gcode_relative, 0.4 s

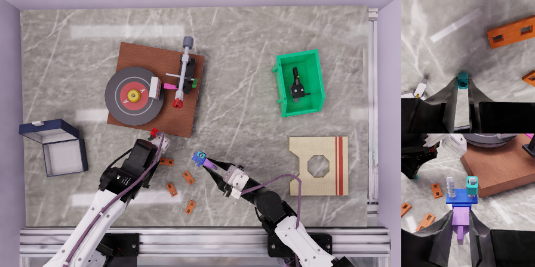R 269 -17 97, 50 85 -12, 86 -51 -2, 20. L 235 188 19, 9 -5 -99, -48 -87 -1, 13. Camera 359 1 856, 0 1 -100, 0 -100 -1

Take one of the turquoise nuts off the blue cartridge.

T1 G91 G1 X0.0 Y0.0 Z0.0 A0.0 B0.0 C0.0 S0.0
T2 G91 G1 X-0.6 Y0.6 Z18.1 A-2.8 B-4.6 C0.2 S28.0
